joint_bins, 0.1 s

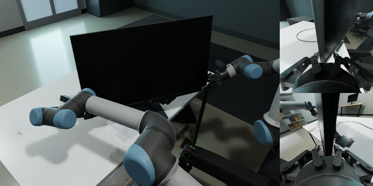R joints -222 -85 130 -121 -28 -95, 518 -244 169, 50 73 -46, 76 -63 -18, 54. L joints -168 -27 32 -76 -149 101, 822 341 167, 1 -87 -49, -98 -10 16, 54. Camera 59 808 950, 53 -59 -61, -74 -67 0

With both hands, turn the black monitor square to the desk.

128 128 127 129 128 128 162 128 124 137 122 128 125 162
